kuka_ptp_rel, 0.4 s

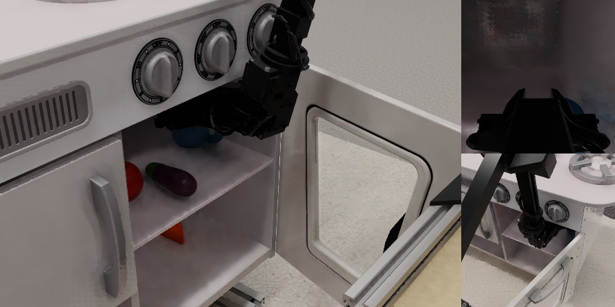R joints 1 61 19 8 -65 -4, 452 -10 202, 97 -11 -21, -11 -99 -1, 30. Camera -29 448 510, 56 -66 -49, -76 -65 0

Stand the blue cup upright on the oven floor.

PTP_REL {A1 -0.10, A2 1.23, A3 -2.28, A4 -0.03, A5 1.01, A6 -0.14}
GRIP(29.6)
